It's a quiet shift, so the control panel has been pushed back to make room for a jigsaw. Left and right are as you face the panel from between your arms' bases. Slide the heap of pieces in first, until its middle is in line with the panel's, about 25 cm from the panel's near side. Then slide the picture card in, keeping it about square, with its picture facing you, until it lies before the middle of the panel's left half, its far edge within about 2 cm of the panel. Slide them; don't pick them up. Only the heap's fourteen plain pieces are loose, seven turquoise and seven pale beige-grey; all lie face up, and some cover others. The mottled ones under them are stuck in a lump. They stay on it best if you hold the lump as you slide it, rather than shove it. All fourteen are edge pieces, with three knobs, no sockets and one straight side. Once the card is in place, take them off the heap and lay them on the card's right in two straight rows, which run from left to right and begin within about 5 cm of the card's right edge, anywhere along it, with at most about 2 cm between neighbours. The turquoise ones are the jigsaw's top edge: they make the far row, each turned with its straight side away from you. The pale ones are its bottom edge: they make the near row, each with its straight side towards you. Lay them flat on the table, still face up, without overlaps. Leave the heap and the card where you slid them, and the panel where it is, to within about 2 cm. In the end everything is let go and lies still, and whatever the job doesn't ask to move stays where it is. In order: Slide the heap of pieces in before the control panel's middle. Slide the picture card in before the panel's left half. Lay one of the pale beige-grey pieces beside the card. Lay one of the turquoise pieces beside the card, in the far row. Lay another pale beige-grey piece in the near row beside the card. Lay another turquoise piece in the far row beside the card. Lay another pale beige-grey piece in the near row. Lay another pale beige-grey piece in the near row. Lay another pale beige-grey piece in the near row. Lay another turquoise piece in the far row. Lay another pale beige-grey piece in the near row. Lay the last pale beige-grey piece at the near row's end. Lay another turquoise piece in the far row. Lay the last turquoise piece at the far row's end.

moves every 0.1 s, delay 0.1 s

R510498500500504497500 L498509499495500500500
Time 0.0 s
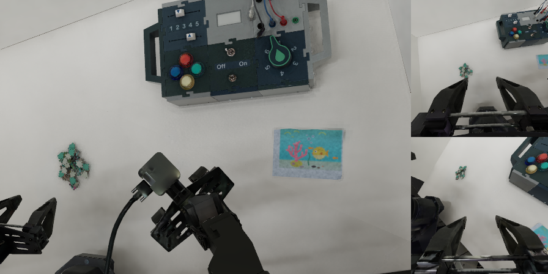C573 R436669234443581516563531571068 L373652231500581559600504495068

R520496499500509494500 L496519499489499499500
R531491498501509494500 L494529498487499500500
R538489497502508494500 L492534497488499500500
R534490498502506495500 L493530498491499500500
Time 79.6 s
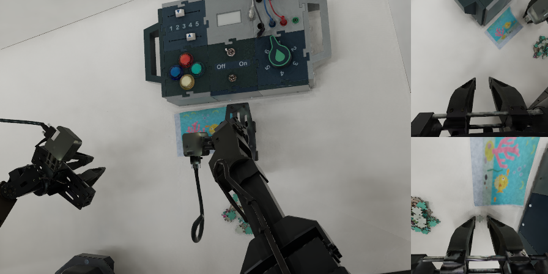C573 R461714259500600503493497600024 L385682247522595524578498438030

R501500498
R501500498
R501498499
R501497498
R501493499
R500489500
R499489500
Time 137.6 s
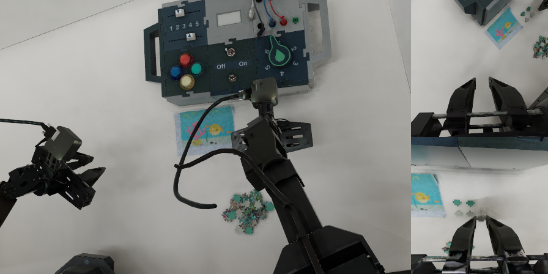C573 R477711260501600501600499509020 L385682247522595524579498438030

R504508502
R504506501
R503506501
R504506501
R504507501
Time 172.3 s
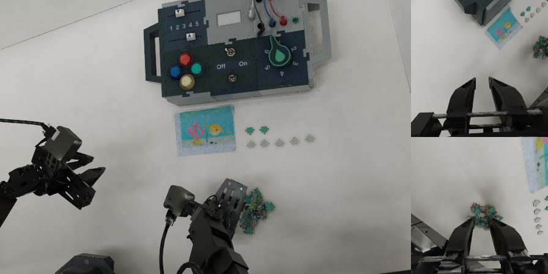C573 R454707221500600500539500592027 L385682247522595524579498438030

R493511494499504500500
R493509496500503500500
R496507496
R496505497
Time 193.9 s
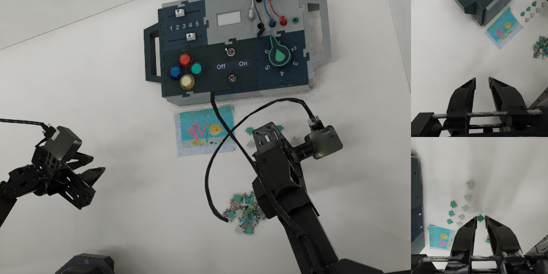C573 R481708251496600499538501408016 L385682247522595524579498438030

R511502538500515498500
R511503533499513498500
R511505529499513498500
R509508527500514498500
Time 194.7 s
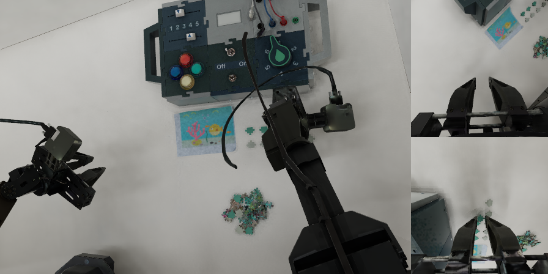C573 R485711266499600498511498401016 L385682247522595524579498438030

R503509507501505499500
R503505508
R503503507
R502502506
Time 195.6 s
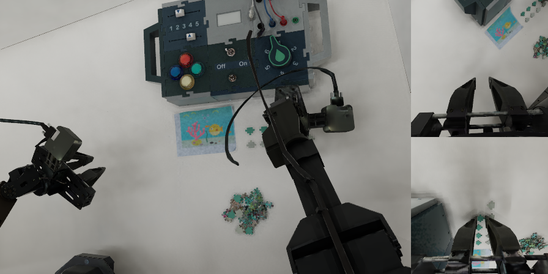C573 R485714266500600499508499400016 L385682247522595524579498438030

R501501505500501500514
R501501504500500501507
R502501502
R503502502
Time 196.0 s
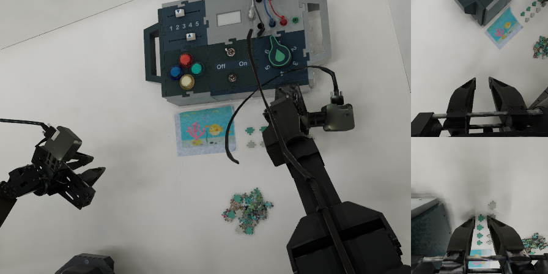C573 R485714267499600498507498400024 L385682247522595524579498438030

R502502502
R502501502
hold
R501499501
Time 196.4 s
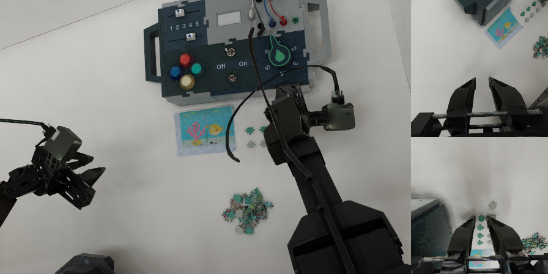C573 R485714267499600498507499400024 L385682247522595524579498438030

R501497501
R501494501
R500490500
R499490500
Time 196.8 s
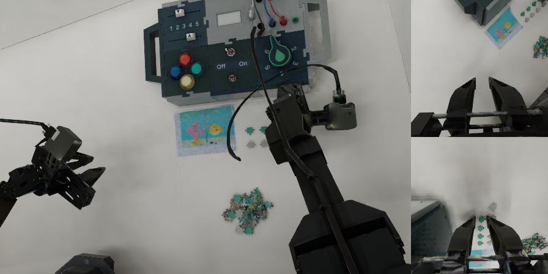C573 R486714267499600498507498400023 L385682247522595524579498438030

R498491501
R497491502
R497491502
R497492501
R497491503
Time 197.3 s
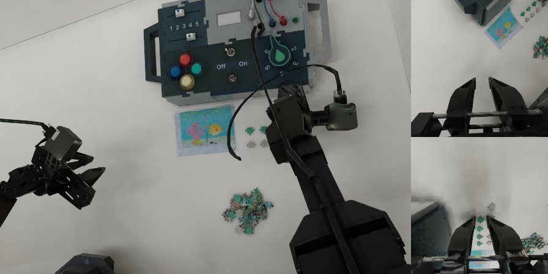C573 R487714267499600497507497400023 L385682247522595524579498438030

R498494501
R499497500
R499498499
R499499499
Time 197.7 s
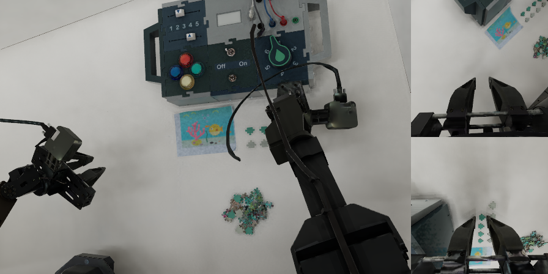C573 R486712268499600499507499400023 L385682247522595524579498438030

hold
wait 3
R497492495
R495484491500498500500
R486486480500494501500
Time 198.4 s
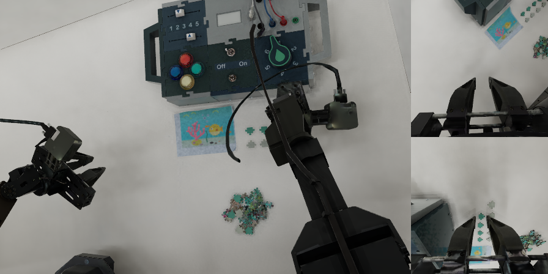C573 R486709267499600499507499400023 L385682247522595524579498438030

R480492470499492502500
R480498470499492502500
R480500469499492502500
R479501467499492502500
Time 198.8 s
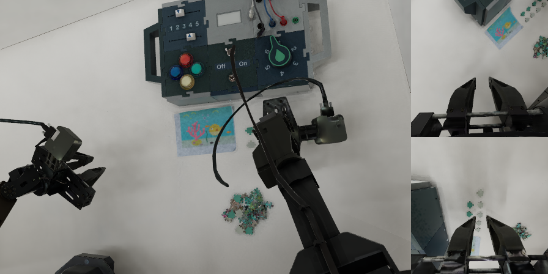C573 R480707258497600498516498401023 L385682247522595524579498438030

R478502464499491502500
R485502475499494502500
R485503474499494502500
R484503471499494502500
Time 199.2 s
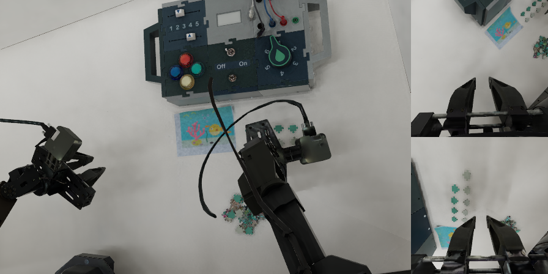C573 R473706247494600497526499403023 L385682247522595524579498438030

R478503465499492502500
R484503474499494501500
R485503474499494501500
R484503471499494502500
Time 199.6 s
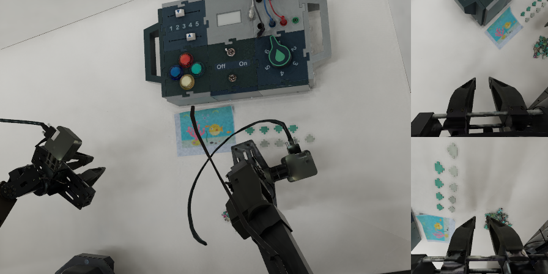C573 R467706238492600496534499406023 L385682247522595524579498438030

R481503466499493502500
R486503475499494501500
R489505478499495501500
R490506481499495501500
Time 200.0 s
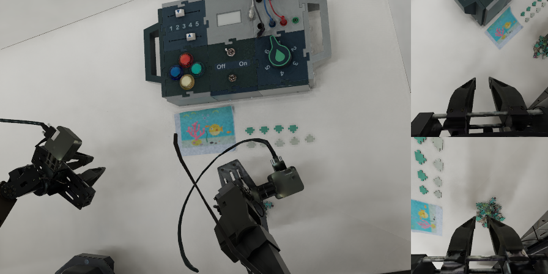C573 R461706229490599495541500409023 L385682247522595524579498438030

R490506480499495501500
R492505483499495501500
R494505486499496501500
R498505490
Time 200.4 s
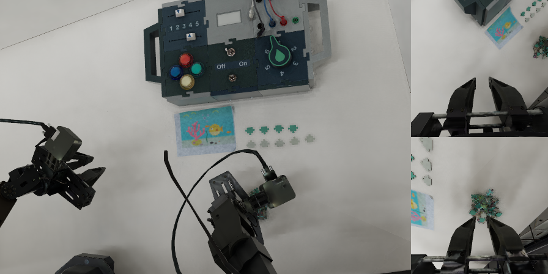C573 R457707224488599495546501411023 L385682247522595524579498438030

R498507492499498500500
R499509493499497500500
R499511494499497500500
R500514493499497499500
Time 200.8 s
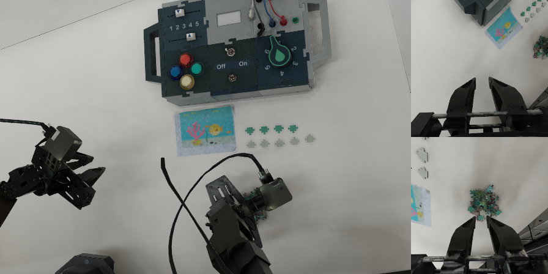C573 R456707222487599495549502413023 L385682247522595524579498438030

R501515492498498499500
R502512494
R504510495
R503508496
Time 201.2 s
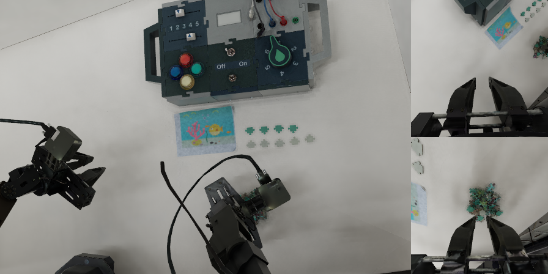C573 R455709221486599494551503414023 L385682247522595524579498438030

R503508496
R504509496
R504509496
R502506497
R501503498
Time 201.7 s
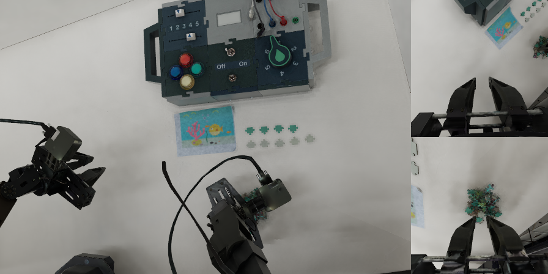C573 R456711220487599493551501414023 L385682247522595524579498438030

R501502499
hold
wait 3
R501501501500499500500
R502502502
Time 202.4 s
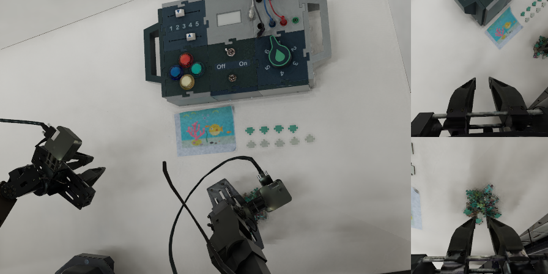C573 R456711220487599493551500414023 L385682247522595524579498438030

R502503502
R502504502
R502503502
R502503502
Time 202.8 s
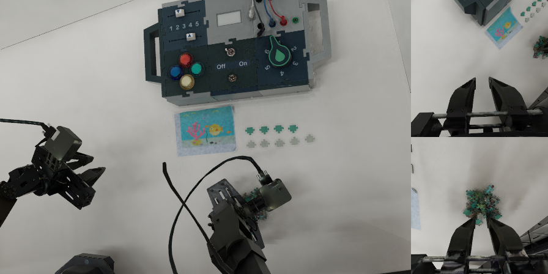C573 R456712220487599493552501415023 L385682247522595524579498438030

R501502502
R502502502
R502501502
R501500502
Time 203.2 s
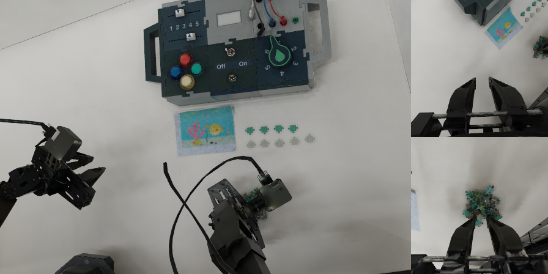C573 R456713220487599493552500415023 L385682247522595524579498438030

R501500503
R502500502
R502500501
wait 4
R500500501500500500487
R500500501500500500487
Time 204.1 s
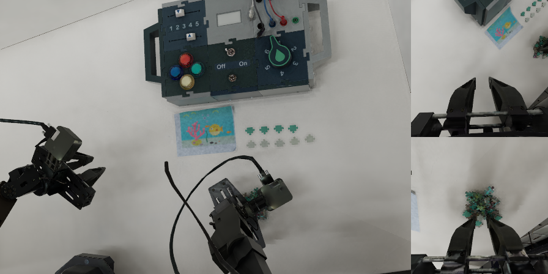C573 R456713220487599493552500415021 L385682247522595524579498438030

R499500500500500500493
R499500500500500500495
R500500500500500500495
R500500500500500500495
R500498500500500500505
R500497500
R499495500
R499493501
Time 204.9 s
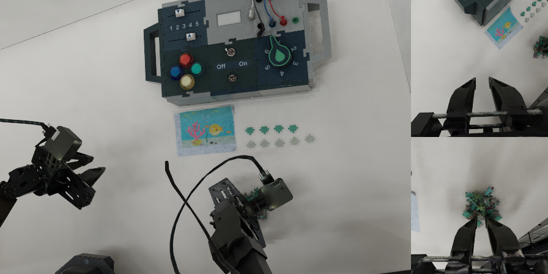C573 R456713220488599492552500415016 L385682247522595524578498438030

R499493501
R499494501
R498496501
R499497501
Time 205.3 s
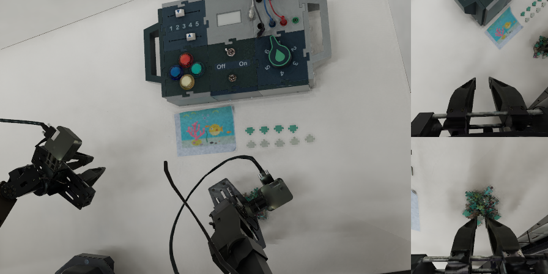C573 R457712220488599492552500415016 L385682247522595524578498438030

R498497502
R499497501
R499498500
hold
hold
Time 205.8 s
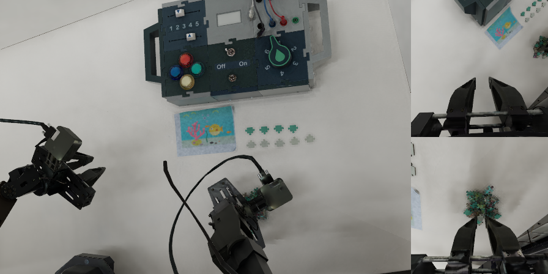C573 R456711220487599493552500415016 L385682247522595524578498438030

hold
R500494501
R500487501
R501489501503477502500
R501495500506453503500
R500499500507441504500
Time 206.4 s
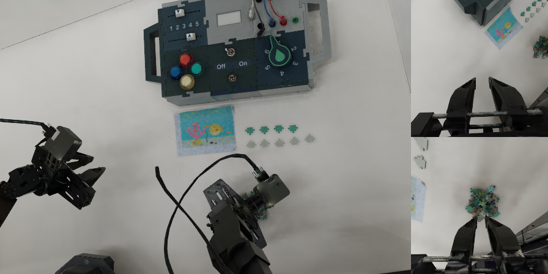C573 R456708221487599493573505432016 L385682247522595524578498438030

R500500500507439504500
R500501500507438505500
R499500501507438505500
R499500501507438505500
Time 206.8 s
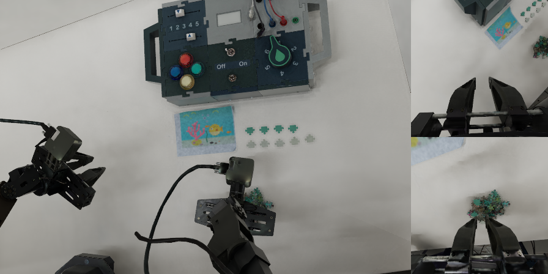C573 R457708220488599493599512507016 L385682247522595524578498438030

R498500502507439505500
R505499508506454503500
R511496516505469501500
R520497524504479500500
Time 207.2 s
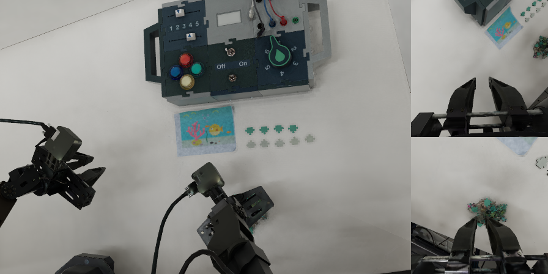C573 R458708222490599493575512565016 L385682247522595524578498438030

R525498529504482500500
R522500525503487500500
R524500524503487500500
R526500526503485500500
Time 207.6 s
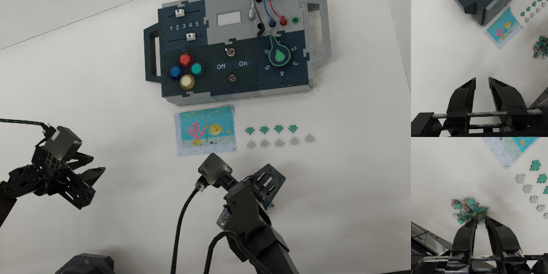C573 R467708230492600495561509579016 L385682247522595524579498438030

R527500526503487499500
R527500528503487499500
R527500529503485499500
R525500529503486500500
